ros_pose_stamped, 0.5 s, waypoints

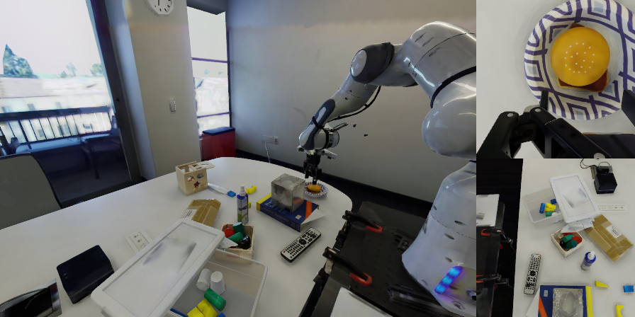R 461 -473 79, 0 0 -100, -77 64 0, 76. Camera 148 523 591, 60 -71 -36, -77 -64 -2
pose: {position: {x: 0.4614, y: -0.4728, z: 0.0790}, orientation: {x: 0.426, y: -0.905, z: 0.002, w: 0.001}}
gripper: {position: 0.0760}

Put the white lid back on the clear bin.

pose: {position: {x: 0.4580, y: -0.3742, z: 0.2121}, orientation: {x: 0.464, y: -0.886, z: -0.002, w: -0.002}}
gripper: {position: 0.0761}
